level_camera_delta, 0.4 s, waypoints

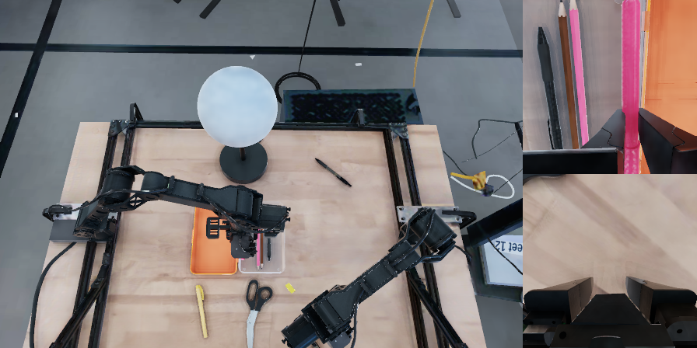R 148 1017 61, -1 100 0, 79 1 62, 38. L -38 975 273, 0 100 1, -100 0 -2, 9. Camera 1051, 1 91 42, 100 -1 0

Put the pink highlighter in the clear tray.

R500500501500500500501 L517500507500501499491
